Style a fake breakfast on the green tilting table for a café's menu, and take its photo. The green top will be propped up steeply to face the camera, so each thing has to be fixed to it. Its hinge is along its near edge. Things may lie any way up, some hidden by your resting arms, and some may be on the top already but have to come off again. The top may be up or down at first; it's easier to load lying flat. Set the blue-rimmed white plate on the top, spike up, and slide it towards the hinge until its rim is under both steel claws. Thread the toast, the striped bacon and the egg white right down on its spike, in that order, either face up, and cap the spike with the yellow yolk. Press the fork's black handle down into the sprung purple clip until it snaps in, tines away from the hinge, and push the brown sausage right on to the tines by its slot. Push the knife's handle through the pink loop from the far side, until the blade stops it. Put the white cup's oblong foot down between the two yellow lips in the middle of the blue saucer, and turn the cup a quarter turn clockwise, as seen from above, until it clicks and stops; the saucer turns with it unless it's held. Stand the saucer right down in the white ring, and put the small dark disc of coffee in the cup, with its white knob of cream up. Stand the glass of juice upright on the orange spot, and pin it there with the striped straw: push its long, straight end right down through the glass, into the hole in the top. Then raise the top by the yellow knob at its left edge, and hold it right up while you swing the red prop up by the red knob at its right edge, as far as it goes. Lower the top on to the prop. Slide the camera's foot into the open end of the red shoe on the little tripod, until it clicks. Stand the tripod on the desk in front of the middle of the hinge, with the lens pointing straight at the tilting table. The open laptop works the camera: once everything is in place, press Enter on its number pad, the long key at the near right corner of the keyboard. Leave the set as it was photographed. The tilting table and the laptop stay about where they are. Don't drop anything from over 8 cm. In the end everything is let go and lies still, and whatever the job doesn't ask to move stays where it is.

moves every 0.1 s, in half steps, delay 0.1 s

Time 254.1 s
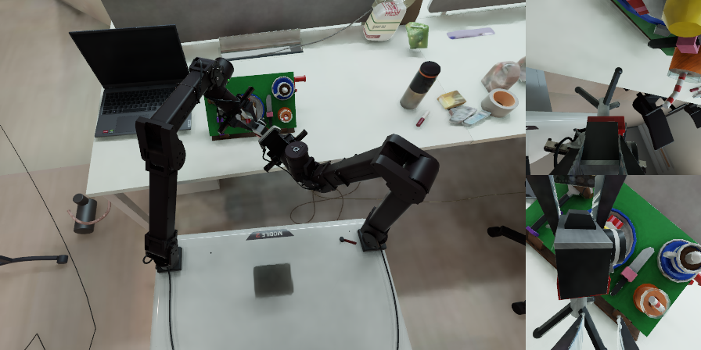C562 R504693385457531585573456553026 L489690388559580489553472580026

R521508494490504501500 L492500497492460519490
R522508499490504501500 L490502499492460519490
R522510499490502501500 L490504499492460519490
R521510496492502501500 L490502499492460519490
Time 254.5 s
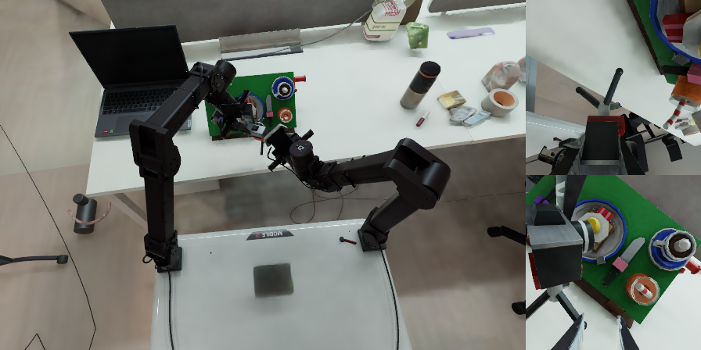C562 R509692385460534585575459551026 L488691386550586496535484592026

R519510496492500503500 L490504499490458519490
R518508498490502503500 L488504497490458519490
R516508498490502503500 L488506497492460521490
R519510496490502501500 L490508497492462519490
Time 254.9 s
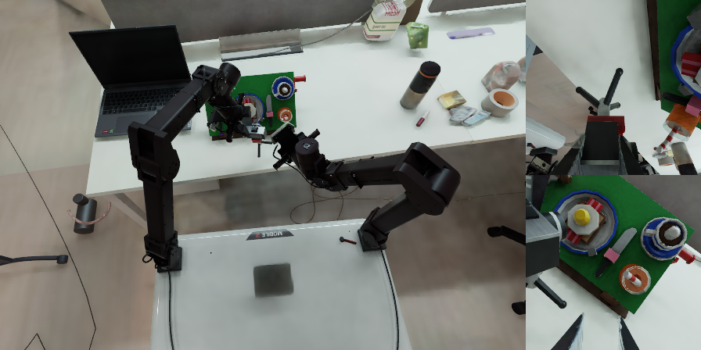C562 R513691386462536585578463550026 L487692385539592501513494599026

R519508496490502501500 L491512495492464519490
R511510495492500501500 L492508497497474512490
R507512495492500501500 L494508499499482510490
R507510495492500501500 L496508504499484508490
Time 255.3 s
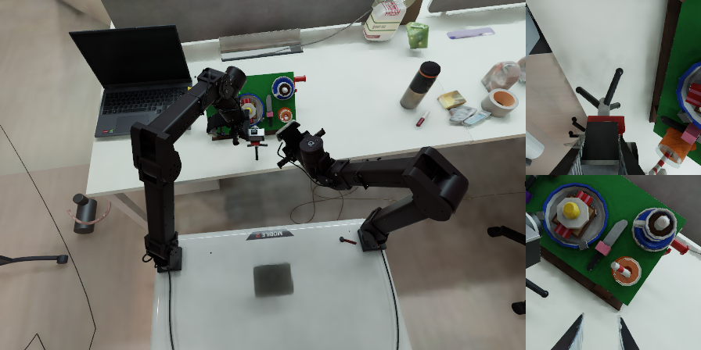C562 R516691386464538585579465550026 L486695383530595502497499600026

R507508495492500501500 L496508504499486508490
R502510496494498501500 L498512502499486506490
R498510496 L498516502499488506490
R496510496 L498514502499490506490
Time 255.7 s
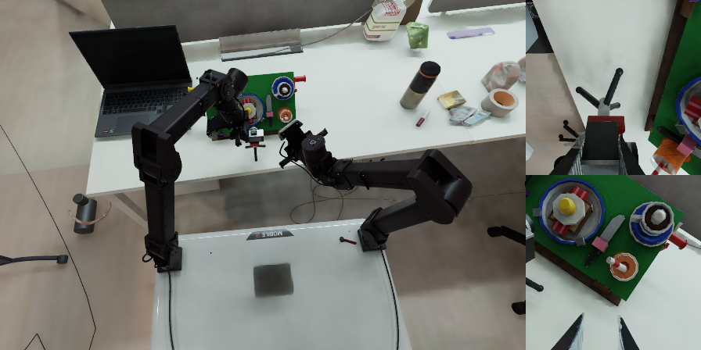C562 R518691386464540585580466550026 L486697383527596502490501599026

R495508495 L499508506502494504490
R495508495 L500506504
R495508495 L500504504
R496506498 L500502504
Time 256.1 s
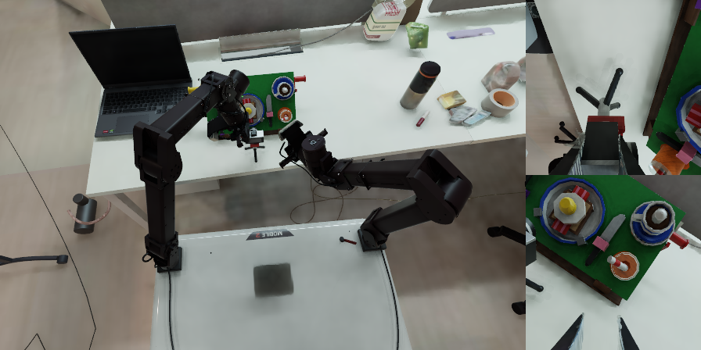C562 R518691386464540584580467550026 L486697383526597502488501599026

R498506498
R500504498 L500502504
hold
hold
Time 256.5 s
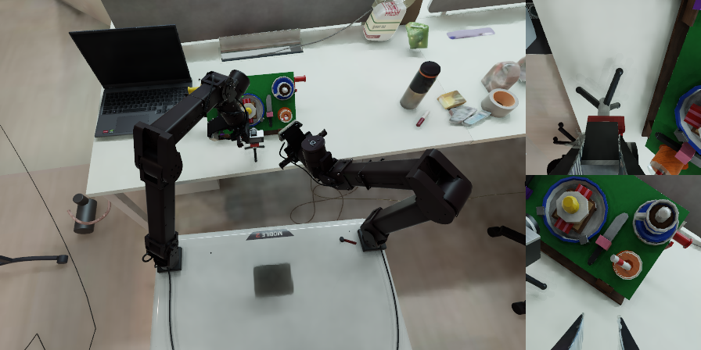C562 R517692385463541584580467551026 L486698384525597503487500599026

hold
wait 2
L502504500
L504508500500498500490
L504512500
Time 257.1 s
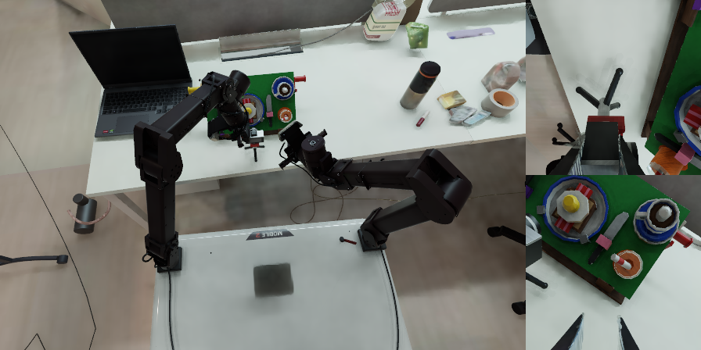C562 R517692385463541584580467551026 L486698384525597504487500599026

L502514500
L500514502
L500514502
L500508502
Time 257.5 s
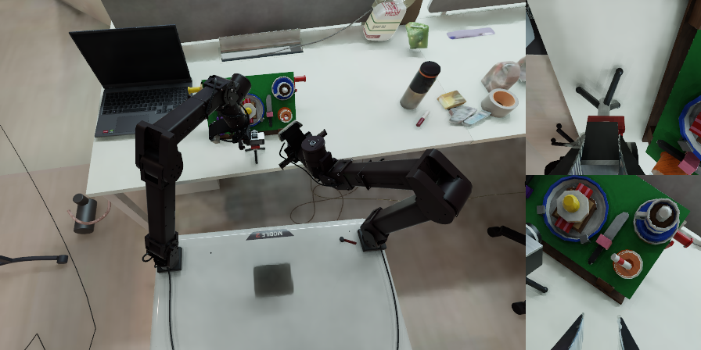C562 R517692385463541584580467551026 L487701384525597503486500599026

hold
L500500500
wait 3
R516498498494506501500 L500500500500500500516
R535496496487512505500 L500500500500500500516
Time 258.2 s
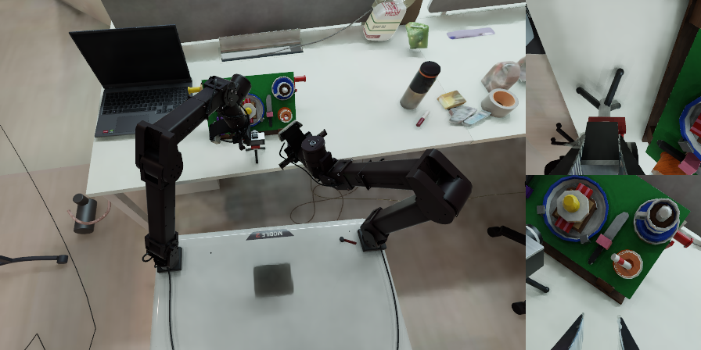C562 R518692385463542583580468551026 L487701384525597504486500599028

R553492494483514506500 L496476500500500500513
R563492493483514508500 L492454497
R553494494485510506500 L487438488504506502500
R539500492490506503500 L482436480505512505500
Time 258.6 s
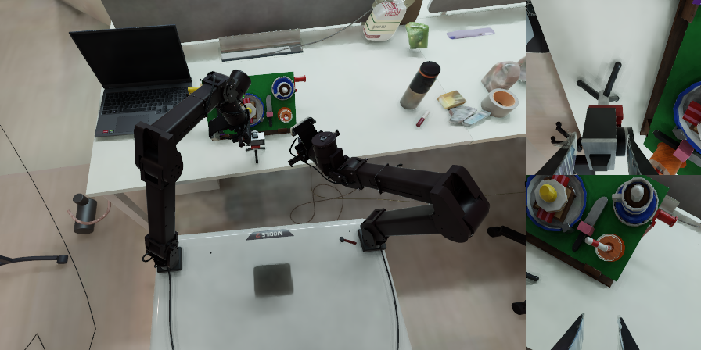C562 R529689384469548582586477546026 L486695384525597504487499599041

R531502494492504501500 L479436473513522510500
R527500495494504501500 L477442469519530512500
R525500497494504501500 L473454473523536513500
R525500497494504501500 L470466482523538513500
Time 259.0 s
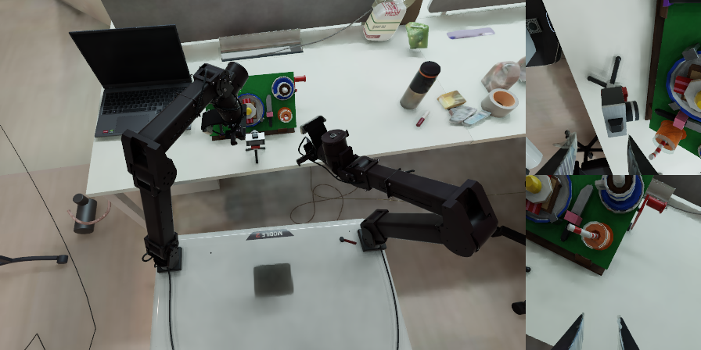C562 R534689383470551581587480545026 L482684379521597511503488599041

R527500495494504501500 L469478492524538515495
R525498495494504503500 L470482501526538515495
R525498497494504503500 L469488506527538513493
R525498497494504501500 L468492512527538513500
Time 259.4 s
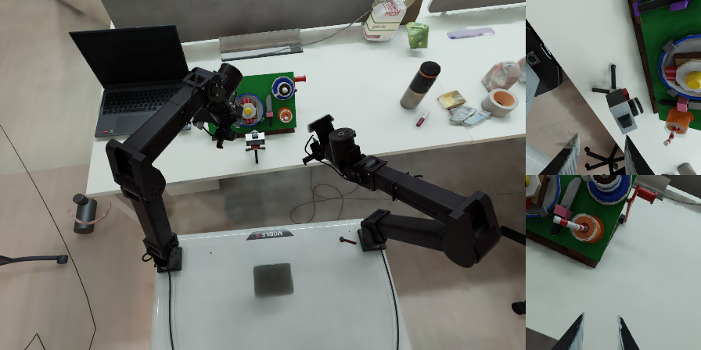C562 R539689383471553580589483543026 L476682378516596521528475593034

R525498497494504501500 L466496518526538515494
R525494497494504503500 L463498524526538515500
R524494499494504503500 L463502528527538513494
R522494499494504503500 L462502530527538513500
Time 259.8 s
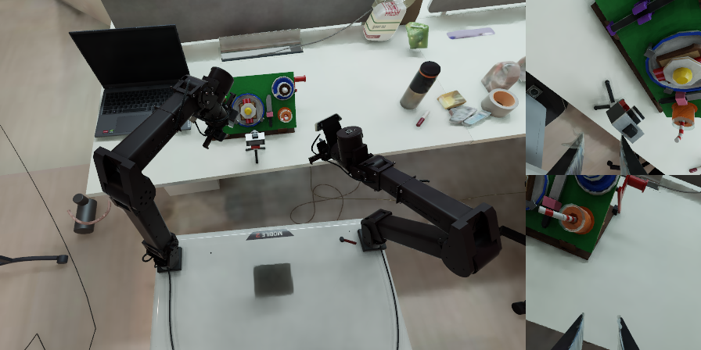C562 R544688382473556578590486541026 L468683381515594531550466579027

R523494497494504501500 L462504532529538513494
R525494497494504501500 L462506536528538515500
R525494497494504503500 L461508540528538515494
R523494497494504503500 L461508542529538513500
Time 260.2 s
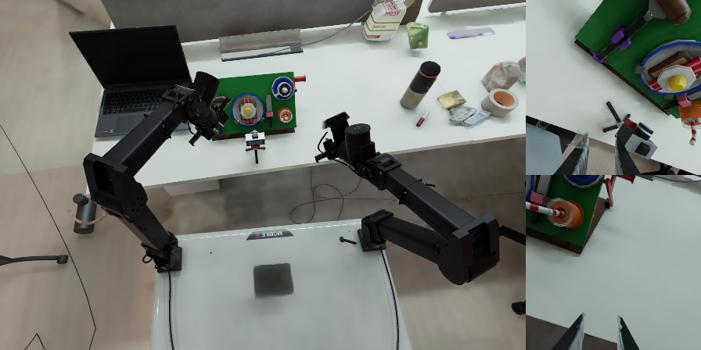C562 R549687382475559577592490538026 L460687388515590542569460560020

R518494498494504503500 L461506544529540513494
R516496500492506503500 L463506544529540513500
R508496499496504502500 L460508546531540514494
L460508548531540514500
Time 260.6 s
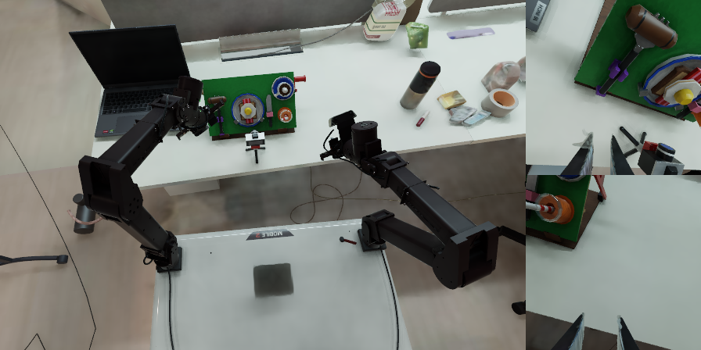C562 R552687381477562575593493535026 L451690396518584551584460537012

L460506552531542514495
L460508552529542513500
L460512552529542513500
L460512552529540513500
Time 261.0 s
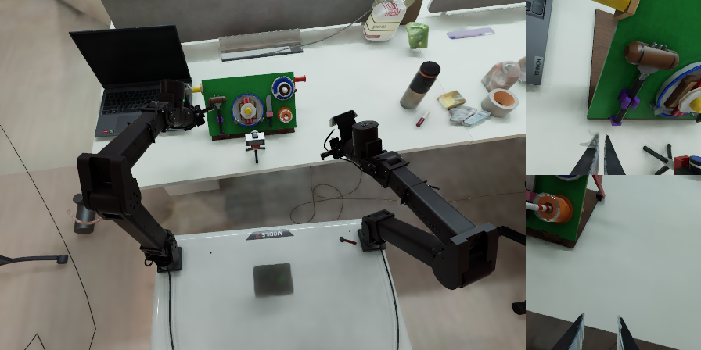C562 R552687381477562575593493535026 L442694405525577558592463510004

L459512556531540514495
L459512558529542513496
L459512560529540513500
L461508562531540514500
